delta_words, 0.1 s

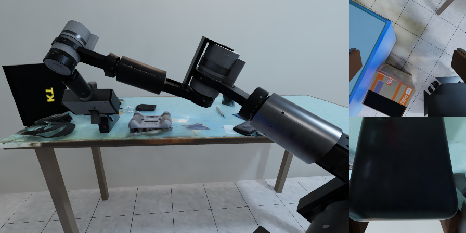R -257 235 579, -3 71 70, -100 0 -5, 35. L -620 73 76, -17 95 26, 83 -1 56, 74. Base. Head -36 22. Camera 291, 0 37 93, 100 0 0

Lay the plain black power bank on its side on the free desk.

R down 6 away 1 close 12 L right 0 B500500500
